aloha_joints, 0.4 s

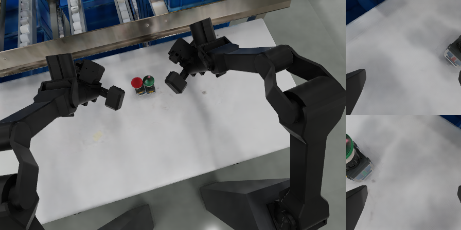R joints 7 133 78 -3 -21 -28, 498 -118 88, 44 42 -79, 67 -74 -2, 85. L joints -8 131 77 -3 20 27, 499 115 95, 46 -41 -79, -66 -75 1, 85. Camera 148 4 746, 28 -9 -95, -28 -96 1
[-0.141, 2.289, 1.351, -0.054, 0.353, 0.473, 0.99, 0.129, 2.325, 1.364, -0.054, -0.368, -0.489, 0.99]

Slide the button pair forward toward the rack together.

[-0.138, 2.290, 1.349, -0.052, 0.349, 0.465, 1.00, 0.127, 2.326, 1.363, -0.054, -0.362, -0.488, 1.00]
